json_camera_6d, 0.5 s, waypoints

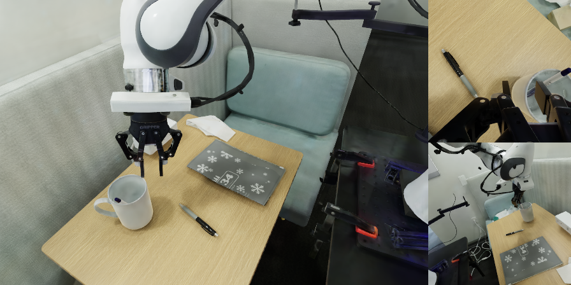R -138 63 561, -1 97 26, -97 5 -22, 35. Camera 604, 0 -74 -67
{"arm": {"position": [-0.138, 0.063, 0.561], "rotation": [0.227, 0.251, -0.941, -0.974, 0.049, -0.222], "gripper": 0.035}}

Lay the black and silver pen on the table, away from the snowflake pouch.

{"arm": {"position": [-0.091, 0.067, 0.559], "rotation": [0.607, 0.452, -0.653, -0.794, 0.370, -0.483], "gripper": 0.036}}
